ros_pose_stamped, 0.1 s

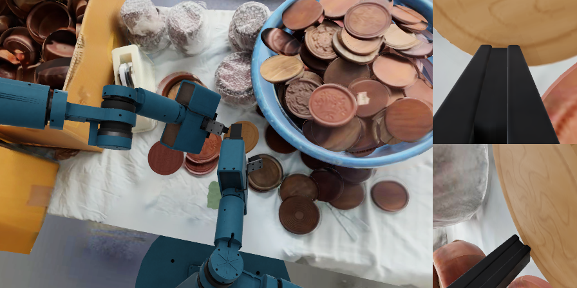R 439 -74 44, 84 5 -54, -53 -10 -84, 68. L 472 -30 17, 10 -49 -87, -93 28 -26, 0. Camera 260 -132 768, 22 14 -96, 12 -99 -12
right_pose: {position: {x: 0.4388, y: -0.0741, z: 0.0436}, orientation: {x: -0.658, y: 0.580, z: -0.340, w: 0.339}}
right_gripper: {position: 0.0679}
left_pose: {position: {x: 0.4719, y: -0.0302, z: 0.0173}, orientation: {x: 0.553, y: -0.792, z: 0.236, w: 0.104}}
left_gripper: {position: 0.0000}

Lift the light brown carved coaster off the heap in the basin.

right_pose: {position: {x: 0.4369, y: -0.0723, z: 0.0429}, orientation: {x: -0.659, y: 0.580, z: -0.339, w: 0.339}}
right_gripper: {position: 0.0669}
left_pose: {position: {x: 0.4710, y: -0.0294, z: 0.0173}, orientation: {x: 0.553, y: -0.793, z: 0.235, w: 0.104}}
